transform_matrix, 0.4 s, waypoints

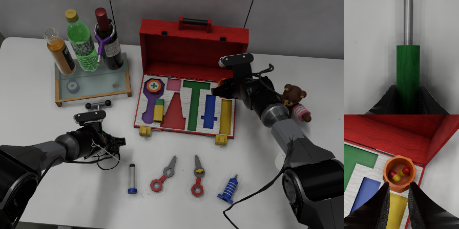R 512 -139 101, 55 18 -82, 30 -95 0, 18. L 316 212 17, 26 8 -96, 27 -96 0, 20. Camera 4 -22 954, 42 4 -91, 10 -99 0
right matrix: 0.779 0.301 0.550 0.512 0.244 -0.954 0.176 -0.139 0.577 -0.003 -0.817 0.101; gripper: 0.018
left matrix: 0.928 0.266 0.260 0.316 0.256 -0.964 0.076 0.212 0.270 -0.004 -0.963 0.017; gripper: 0.020

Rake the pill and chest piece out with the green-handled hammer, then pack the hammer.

right matrix: 0.780 0.301 0.549 0.512 0.243 -0.954 0.177 -0.139 0.577 -0.004 -0.817 0.100
left matrix: 0.931 0.268 0.248 0.342 0.257 -0.963 0.078 0.220 0.260 -0.009 -0.966 0.016; gripper: 0.000
